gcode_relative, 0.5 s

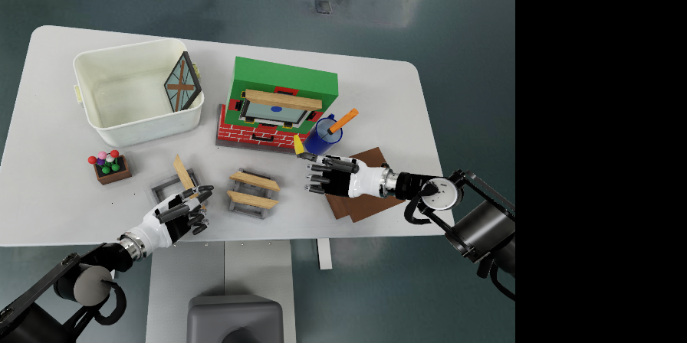R 418 -26 209, 50 83 23, 40 2 -92, 17, tips -63 125 174, -72 165 191, -67 123 143, -86 121 132, -107 126 124. L 347 147 163, 58 -71 41, 49 -10 -86, 32, tips 31 112 191, 33 180 200, 40 128 150, 61 130 141, 82 136 135. Camera 195 170 748, 31 -19 -93, 0 -98 20

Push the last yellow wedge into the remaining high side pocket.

T1 G91 G1 X30.4 Y-30.1 Z16.9 A2.4 B14.5 C-11.9 S0.0
T2 G91 G1 X1.2 Y2.6 Z-7.0 A-15.7 B10.8 C7.3 S37.8
